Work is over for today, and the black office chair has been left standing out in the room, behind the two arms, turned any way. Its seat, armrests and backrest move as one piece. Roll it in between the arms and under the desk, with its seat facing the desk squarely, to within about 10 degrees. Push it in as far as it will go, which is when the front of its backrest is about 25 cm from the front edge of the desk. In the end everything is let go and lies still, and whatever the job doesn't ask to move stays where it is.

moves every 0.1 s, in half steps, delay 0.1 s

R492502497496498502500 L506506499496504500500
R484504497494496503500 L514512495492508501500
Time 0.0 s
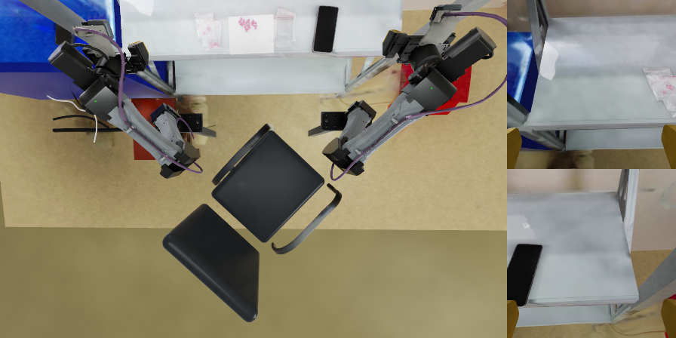C595 R607650337502557582600500497093 L398654329499559581600499502093

R463510489483490511500 L533528489482522504500
R444516479473486514500 L552544480469534507500
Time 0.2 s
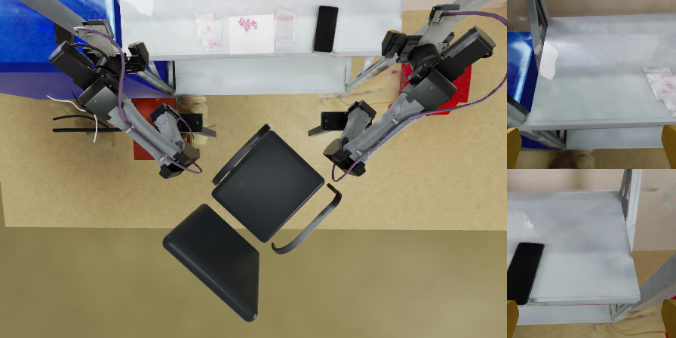C595 R606651337500558582600500500093 L399655329501560580600499500093

R423520465460478517500 L569562464459552513500
R410526452452474518500 L580572451454564518500
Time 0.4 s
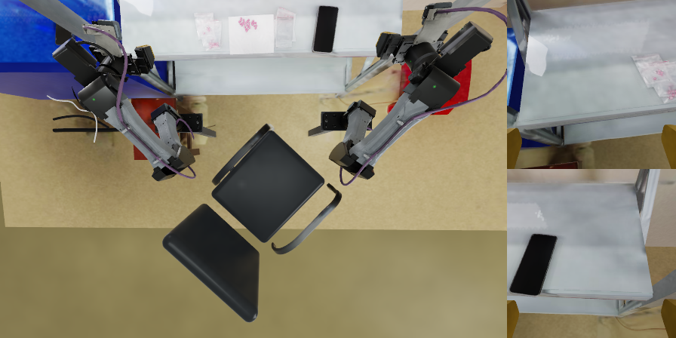C595 R600652337492563578600503508093 L403658329508565575599501489093

R409530438449470514500 L584574437454576522500
R412532430447468510500 L584572427456582522500
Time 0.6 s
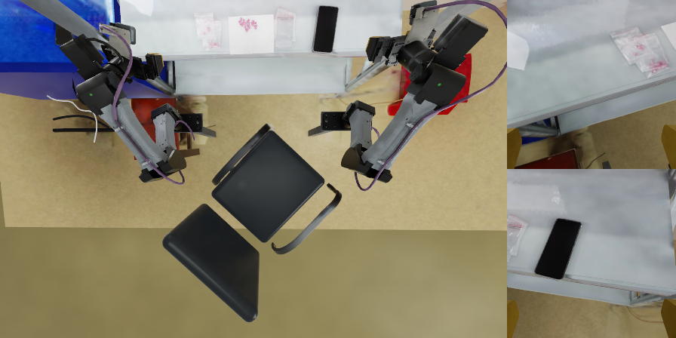C595 R589654336478571566597509523093 L412664325521575563594503465093

R418528421451466504500 L579574420456584522500
R425522419456464500500 L575576416456588520500
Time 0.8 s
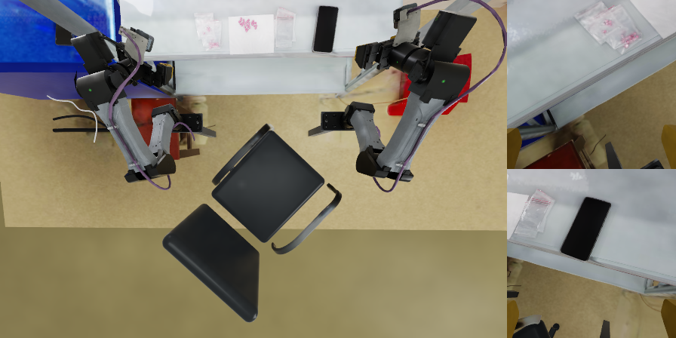C595 R580656332468578554593514535093 L419668321529582550583504444093

R433516414464462499500 L570576412454588520500
R437512412468460497500 L562574411456588518500
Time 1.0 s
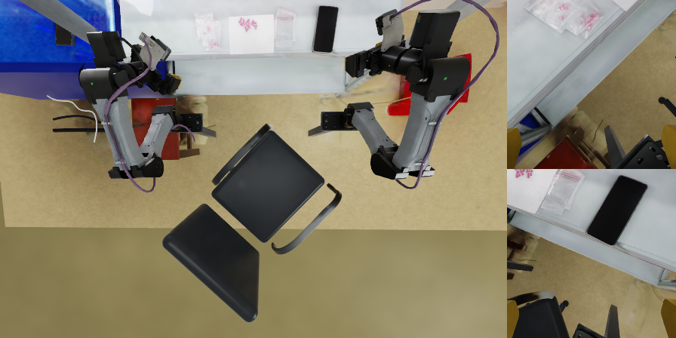C595 R573658328462581544588517545093 L424672317535586538570503429093

R444506409474458498500 L558568409458590519500
R447502409478458498500 L552562406460590517500
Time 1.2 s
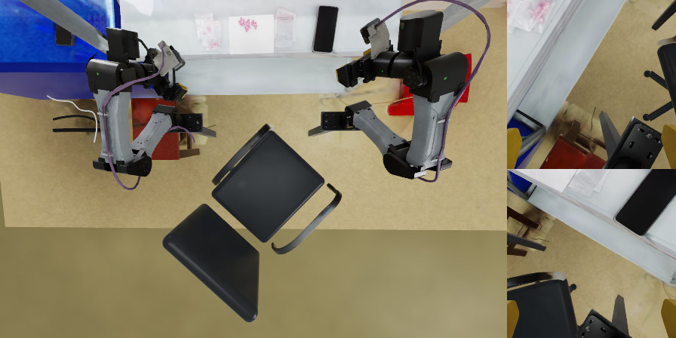C595 R564659320454584529577521560093 L432679311538591516545497411093

R456498408480458498500 L548556402464590517500
R460496406480456496500 L545554401467590515500
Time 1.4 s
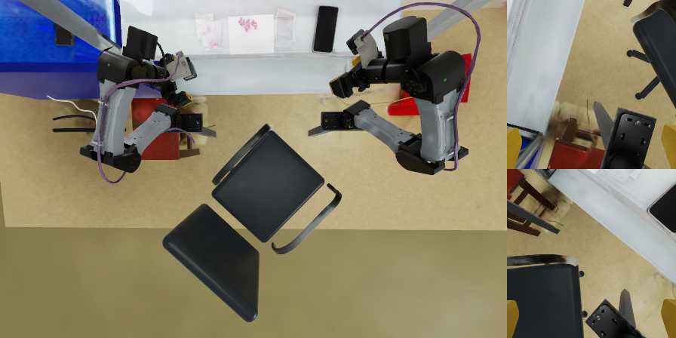C595 R559659315451585520569523569093 L436682307537593503527492404093

R466494405480456496500 L541550401471592514500
R470492403480456494500 L538548405473592512500
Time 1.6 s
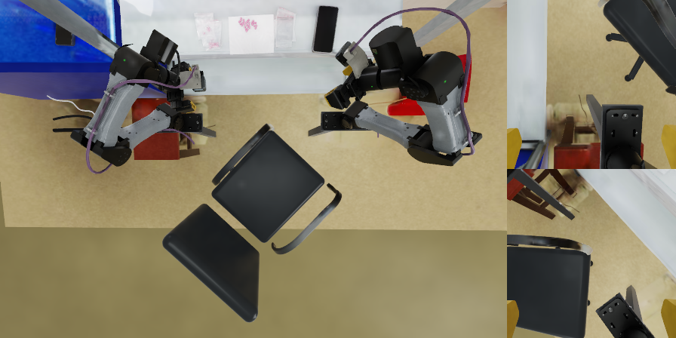C595 R552659305448585505552527581093 L441688298529594484496484401093

R476490400481456490500 L540546407477592508500
R481486398483456489500 L542546407480594502500
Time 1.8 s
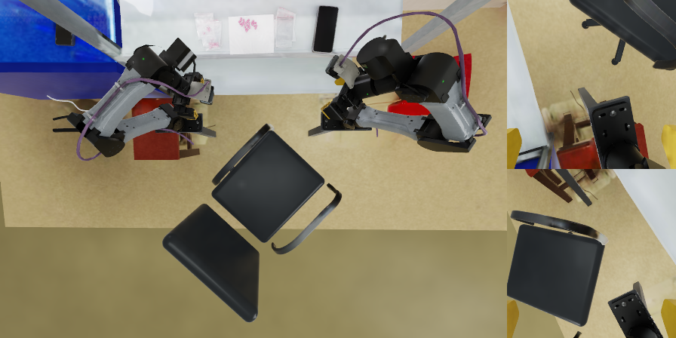C595 R548659299449586495542530586093 L444691293521594474478479405093

R487486395485458485500 L544546407484594499500
R491486395487458483500 L542544407486594495500
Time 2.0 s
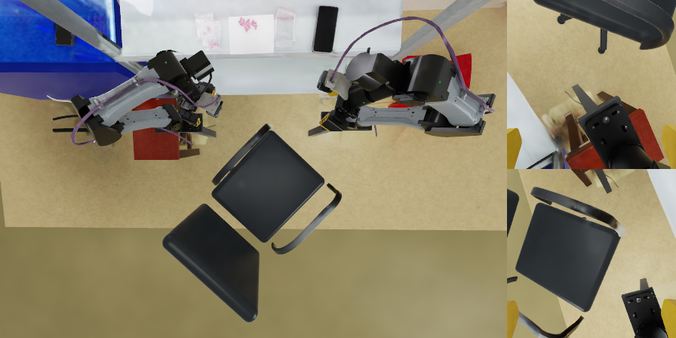C595 R544658289453586483527533590093 L448696286510594466454474415093

R497486391492462481500 L540546407491594493500
R499484390496464482500 L538550407493594491500
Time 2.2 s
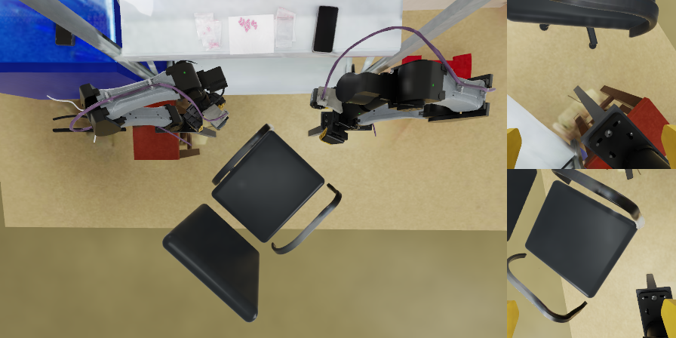C595 R541658279460587473514535593093 L452700279500593464433473430093

R504484384504466482500 L534552409499594488500
R504484382509470487500 L532554412501594484500
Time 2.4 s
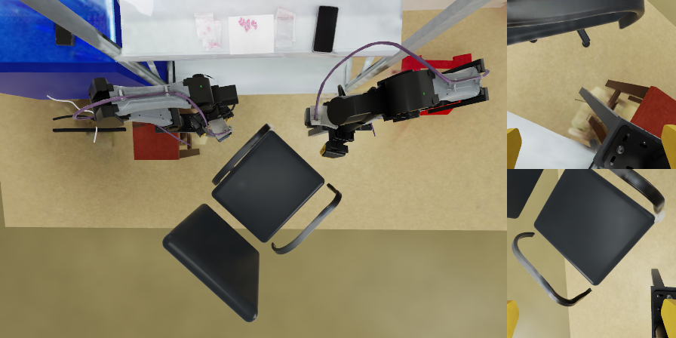C595 R540657268469589466501536593093 L455704272492593464417474450093

R505486376517476493500 L531556420508594481500
R505488372520480500500 L530558428514592479500
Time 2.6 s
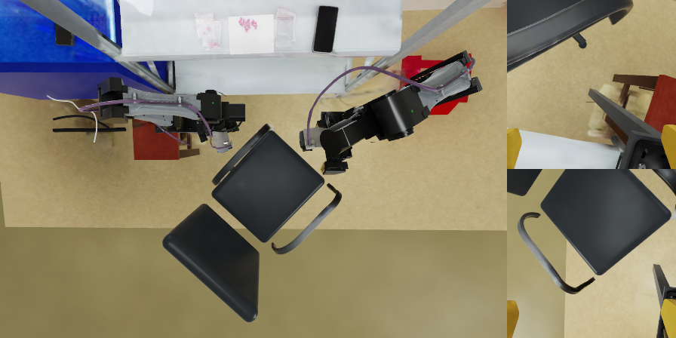C595 R539656255478591464490534593093 L458708264487594468406478473093

R503486366525488512500 L532560434518592475500
R498488363526496524500 L535558439521592470500
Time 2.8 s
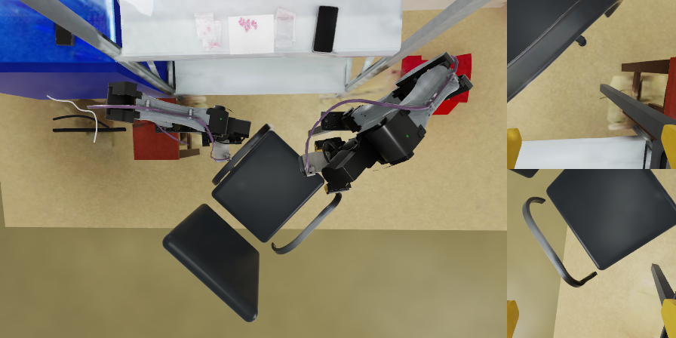C595 R539655241482592466479530593093 L459714258484595474402483497093

R497488365525506538500 L539554443525592468500
R493486369522514550500 L543552445527590466500
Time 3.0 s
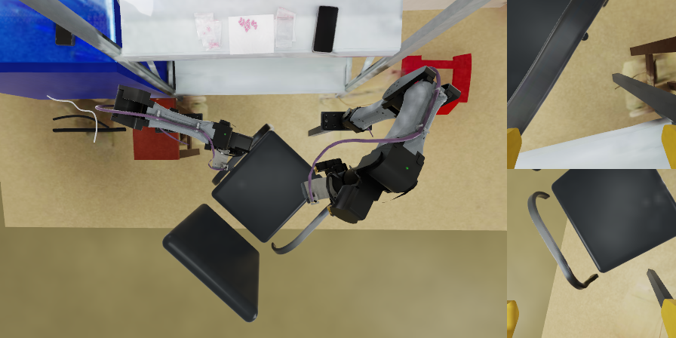C595 R541654227479593470471523593093 L461719252485597483403489520093

R485482390515520555500 L540546453525578470500
R480482410511524557500 L535540463524568472500
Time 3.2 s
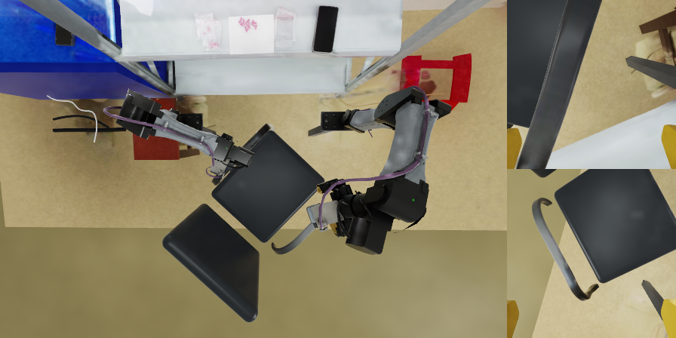C595 R543653213470592474466516593093 L463724247490599492409494542093

R474482450508526547500 L528526478520548480500
R474480472503524538500 L521516488515536485500
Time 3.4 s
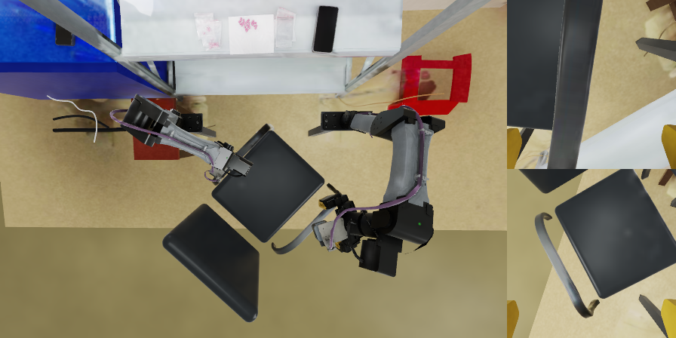C595 R544652203457587477467509594093 L465728243497600500419498559093

R474482496502520526500 L516506497511520491500
R479486510502516518500 L510502501508512497500
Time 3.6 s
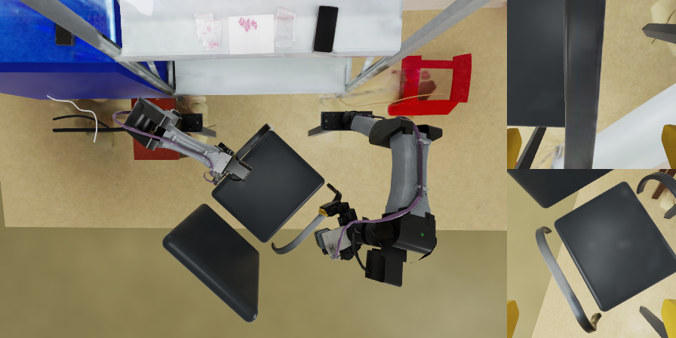C595 R543651201452585478470508595093 L466729242500600501422500563093

R485490511503512514500 L504500502506508501500
R489494509505508510500 L498500502506506503500
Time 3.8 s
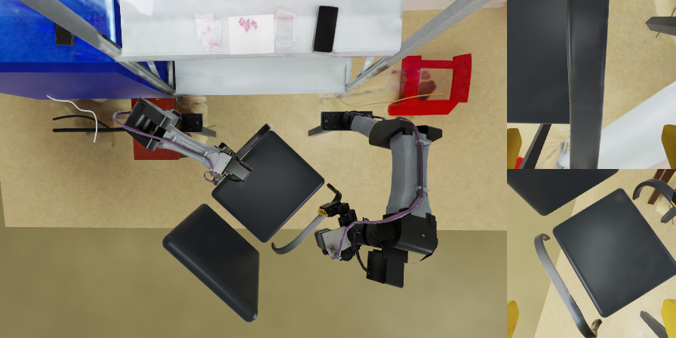C595 R542650201449584479472507596093 L467729242502600502423501564093

R491496509505506508500 L496498502506504503500
R493496509505506508500 L496498502506504504500
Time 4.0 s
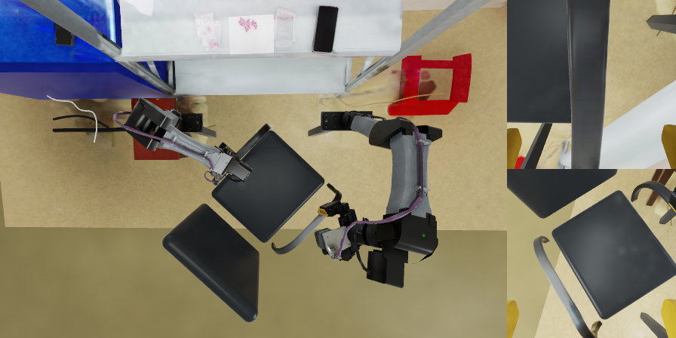C595 R542650202448583479473507596093 L467729243503600502424501564093

R493496509505506508500 L494498501504504504500
R493496507505506506500 L494498501504504504500
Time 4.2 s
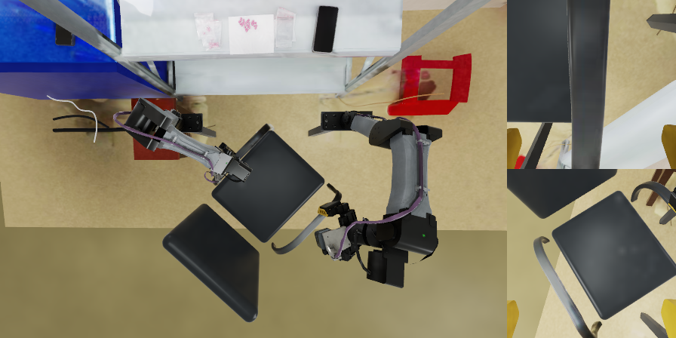C595 R542650202448583479473507596093 L467729242503600503424501565093

R493498507505506506500 L494500501504504504500
R493498509505506506500 L494500501504504504500
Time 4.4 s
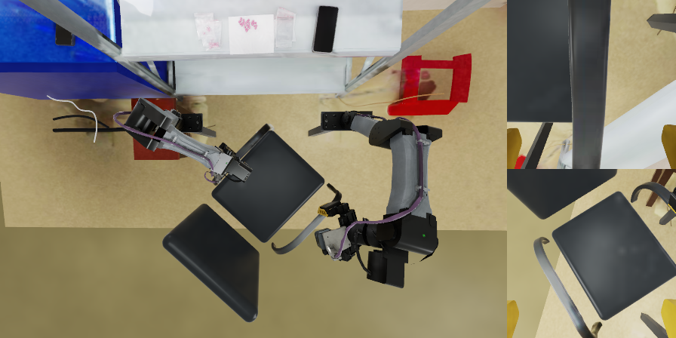C595 R542650201448583478473508596093 L468729242503600503424501565093

R495500512507504507500 L494500501504502504500
R495500512507504507500 L492500501504502504500
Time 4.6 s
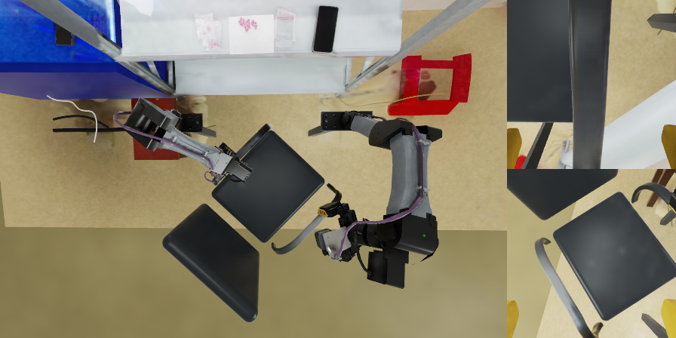C595 R542650201448583478473508596093 L468729242504600502424501565093

R495500512507504507500 L492500503506502504500
R495500512507504507500 L492500503506502504500
R495500512507504507500 L492500503505504506500
R495502510508504505500 L492500503503502506500
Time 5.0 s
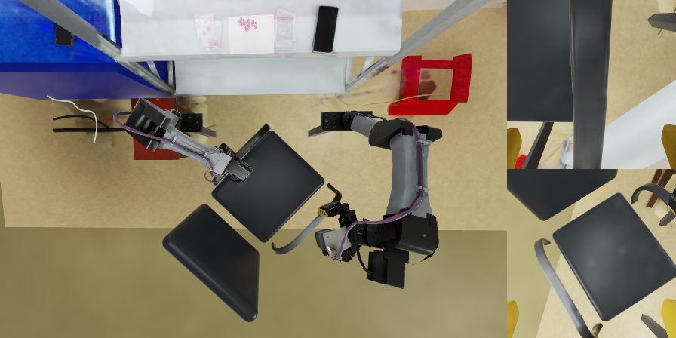C595 R542649202447582479473507596093 L468729242504600502424501565093

R497502508506504504500 L492500503503502506500
R497502506 L492500503503502506500
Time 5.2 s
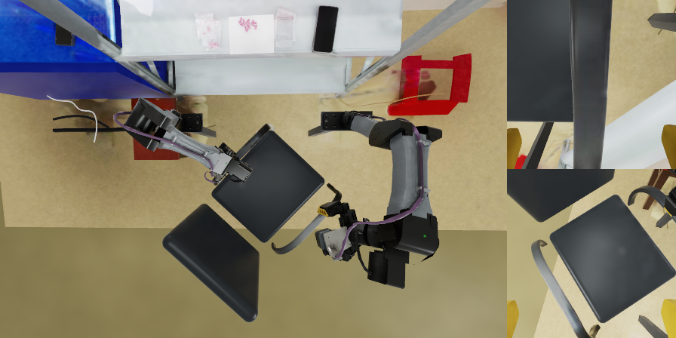C595 R541649202446582480473506596093 L468729242504600503424501565093

R499500506 L492500503503502506500
R500502504 L492500503503502506500
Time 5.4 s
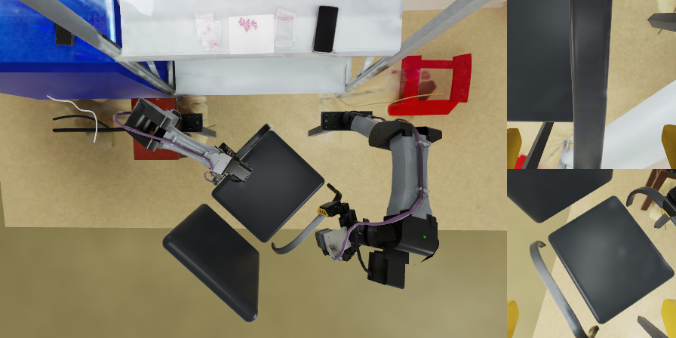C595 R541649202445582481474505596093 L468729242504600503424501565093

R500502504 L492500503503502506500
R500502504 L490500503504502504500
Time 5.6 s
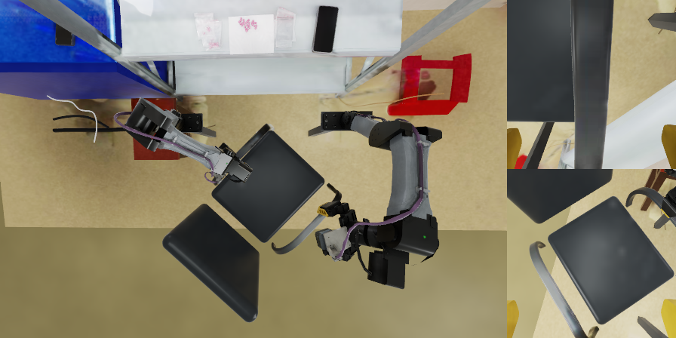C595 R541649202445581481474505596093 L468729242504600502424501565093

R500502504 L488500505503502506500
R500502504 L488500505504502504500
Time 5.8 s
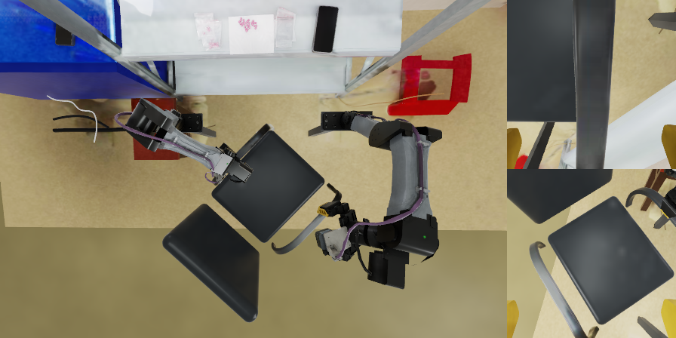C595 R541649202445581481474505596093 L468729242504600503424501565093

R500502504 L488500505504502504500
R500502504 L490500505504502504500
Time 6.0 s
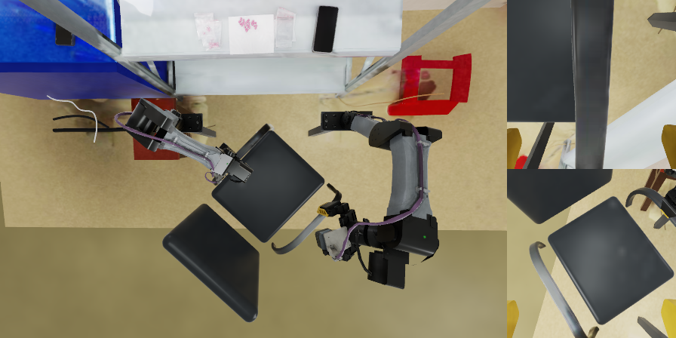C595 R541649202445581481474505597093 L468729242503600503425501566093

L490500505
L488526499
L487556491
L485584487504500502486
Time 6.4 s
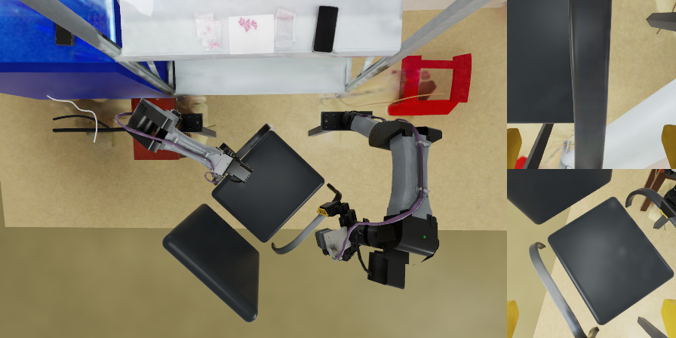C595 R541649202445581481474505597093 L468730242502600504425499566093

L485602487500498500486
L491584491498496498492
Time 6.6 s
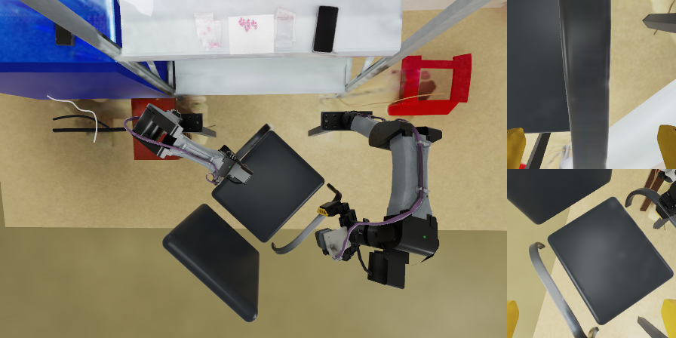C595 R541649202445581481475505597093 L466737241500600505426496567084

L501564492497494494490
L507550489495494492490
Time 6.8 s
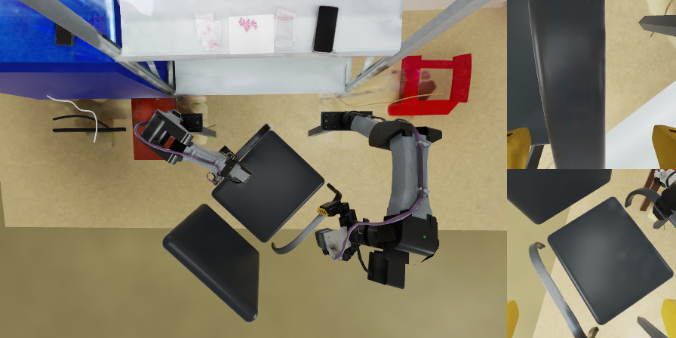C595 R541649202445581481475505597093 L465745241499600506426495567076

L503540492497494494460
L496532498498496496460
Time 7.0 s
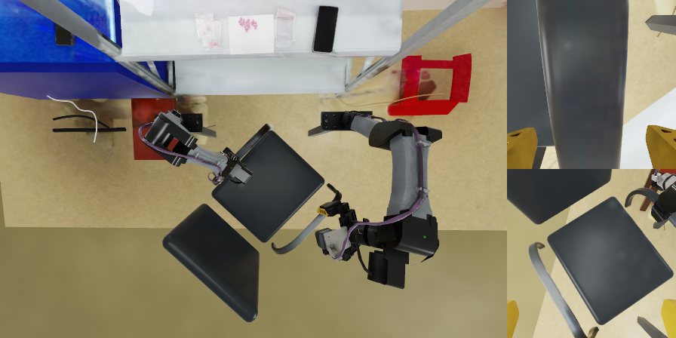C595 R541649202445581481475505597093 L466747240500600505426497567062

L494518501498496498460
L494510499498496498466
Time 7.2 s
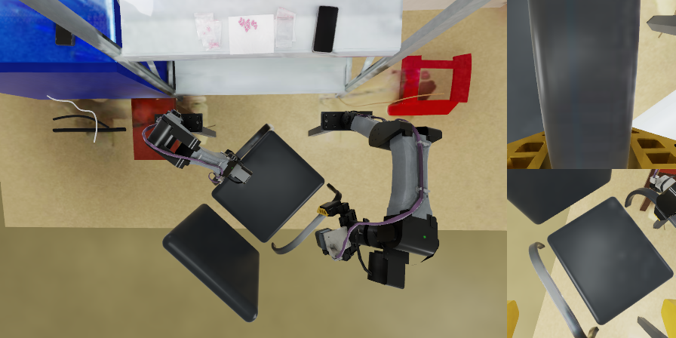C595 R541649202445581481475505597093 L466749240500600505426497567033

L485508509498484498469
L474508520498470498469
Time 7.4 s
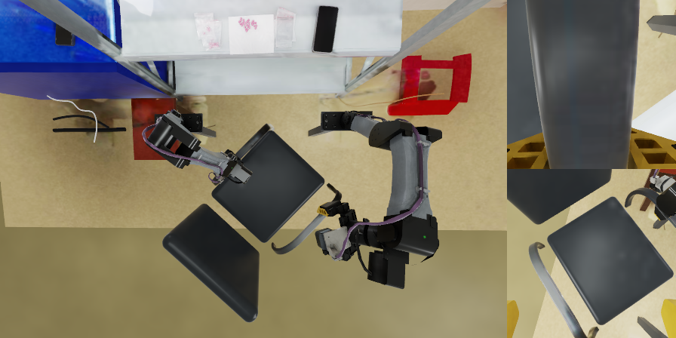C595 R541649202445581481475505597093 L466749240500600505426497567032

L453506530498454498470
L430504540500438498490
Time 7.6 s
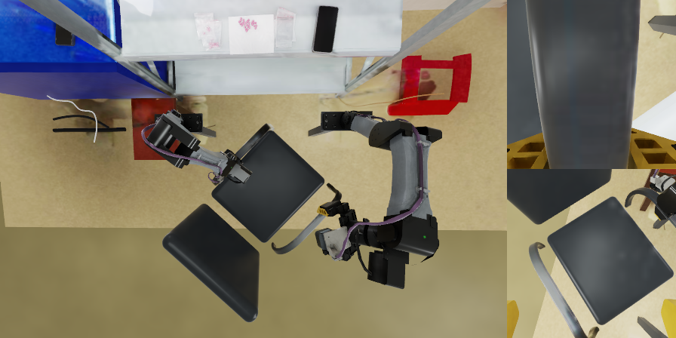C595 R541649202445581481475505597093 L465749240501600504425498566032

L412500547502428502490
L403502554504418504490
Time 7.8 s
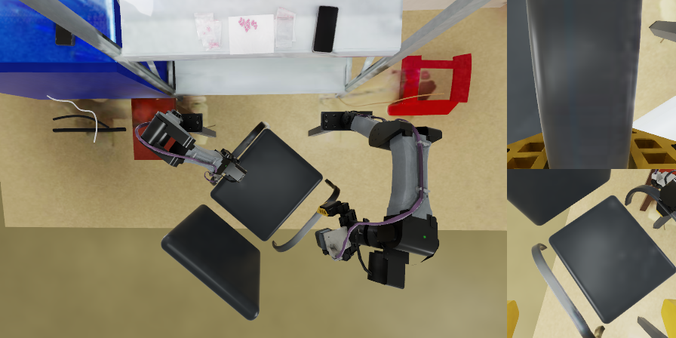C595 R541649202445581481475505597093 L460749241503600503422501562032

L424498550504424504490
L426492544504416504490
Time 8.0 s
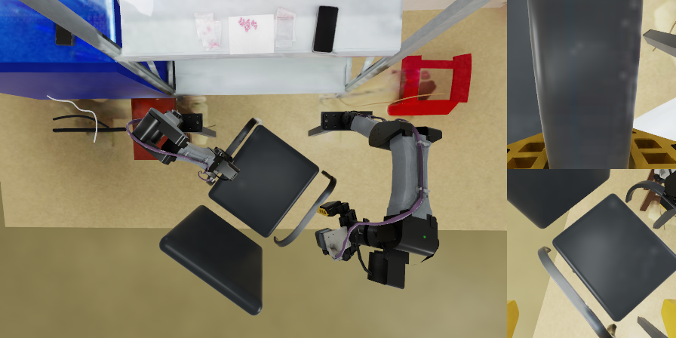C595 R541649202445581481475505597093 L453749243503600503417501556032

L427494536504410504490
L427498528502402502490
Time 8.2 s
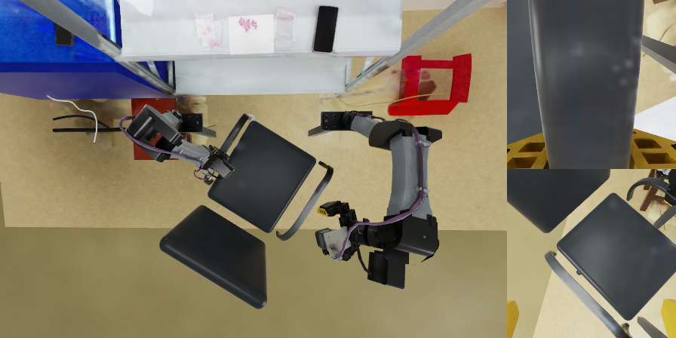C595 R541649202445581481475505597093 L448749245501600504413499549032

L432500526502396502490
L448496526502392500490
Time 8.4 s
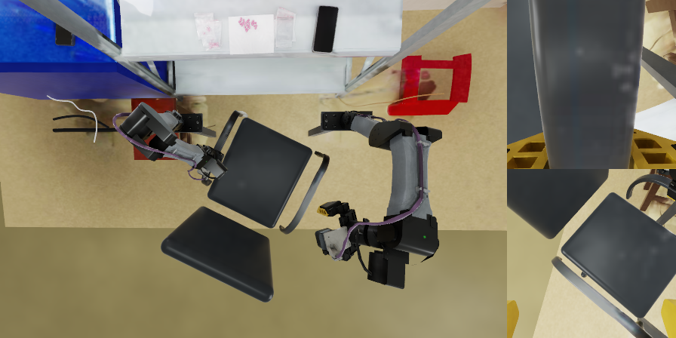C595 R541649202445581481475505597093 L442749245500600504408499539032

L460498525500388500490
L480496526500386498490
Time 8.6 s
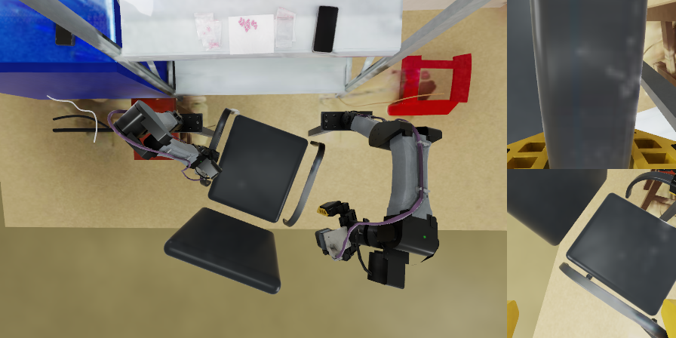C595 R541649202445581481475505597093 L437749246499600505404498529032

L496498526500384498490
L514502523500388496490
